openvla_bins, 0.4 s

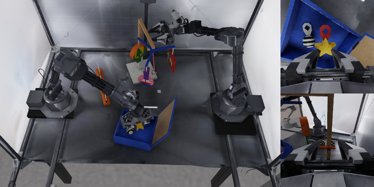R 62 -314 1367, -95 24 -19, -30 -81 51, 50. L -5 158 1249, 12 53 84, 96 -29 5, 32. Camera 1206, 0 -57 -82

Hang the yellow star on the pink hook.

128 128 128 128 128 128 226 116 104 133 106 183 114 0
